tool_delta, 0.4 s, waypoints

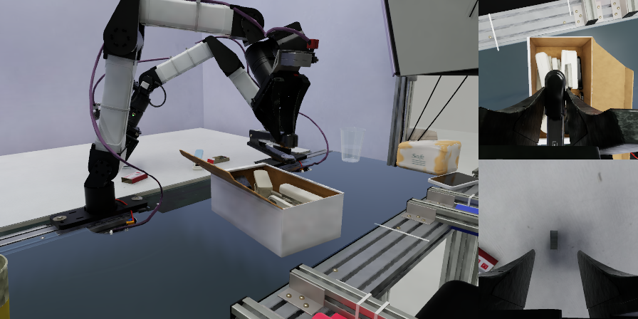R -371 280 1157, -49 86 -15, -27 1 96, 65. L 91 133 716, 35 68 -65, -85 -5 -52, 29. Camera 331, 0 25 97, 100 0 0

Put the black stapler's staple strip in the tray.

R500501498500500500501 L502493500502500503471
